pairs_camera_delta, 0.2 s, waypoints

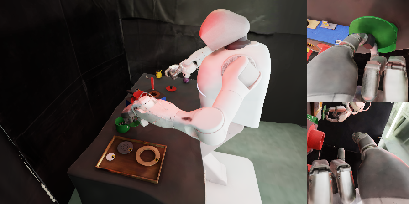R 127 -187 1242, -27 64 -72, 90 -10 -43, 34, tips -47 -73 198, -44 -116 198, -24 -78 95, -3 -79 90, 15 -86 80. L -118 104 1017, 2 64 77, -99 -7 8, 13, tips -43 83 192, -44 107 193, -26 77 97, -6 78 92, 12 85 81. Camera 784, 0 -82 -58

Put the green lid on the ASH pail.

R: position x=+0 y=+0 z=+0 rotation rx=+0.1 ry=+0.1 rz=+0.0 grip=+2 thumb thumb_x=+0 thumb_y=+0 thumb_z=+0 index index_x=+0 index_y=+1 index_z=+0 ring ring_x=+0 ring_y=+0 ring_z=+0 | L: position x=-22 y=-2 z=+10 rotation rx=-0.1 ry=-1.4 rz=-0.5 grip=-13 thumb thumb_x=+0 thumb_y=+0 thumb_z=+0 index index_x=+0 index_y=+0 index_z=+0 ring ring_x=+0 ring_y=+0 ring_z=+0
